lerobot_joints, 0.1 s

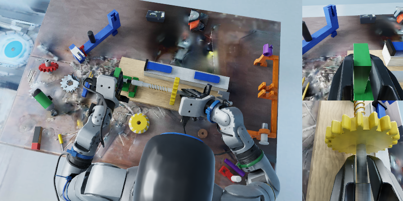R joints -28 -30 29 -23 -18 23 46, 296 -3 64, 46 71 -53, 78 -4 62, 15. L joints 5 36 12 -43 -45 43 17, 306 198 101, 97 -4 -24, -5 -100 0, 16. Camera -1 41 859, 31 6 -95, 19 -98 0
{"right_j1.pos": -28.3, "right_j2.pos": -29.8, "right_j3.pos": 29.4, "right_j4.pos": -22.5, "right_j5.pos": -17.9, "right_j6.pos": 23.0, "right_j7.pos": 46.4, "right_grip.pos": 18, "left_j1.pos": 5.1, "left_j2.pos": 36.5, "left_j3.pos": 12.1, "left_j4.pos": -43.2, "left_j5.pos": -44.6, "left_j6.pos": 43.5, "left_j7.pos": 17.1, "left_grip.pos": 20}

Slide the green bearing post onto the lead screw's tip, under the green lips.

{"right_j1.pos": -28.3, "right_j2.pos": -29.8, "right_j3.pos": 29.4, "right_j4.pos": -22.5, "right_j5.pos": -17.9, "right_j6.pos": 23.0, "right_j7.pos": 46.4, "right_grip.pos": 0, "left_j1.pos": 6.4, "left_j2.pos": 35.9, "left_j3.pos": 10.6, "left_j4.pos": -41.7, "left_j5.pos": -42.2, "left_j6.pos": 41.0, "left_j7.pos": 15.8, "left_grip.pos": 1}
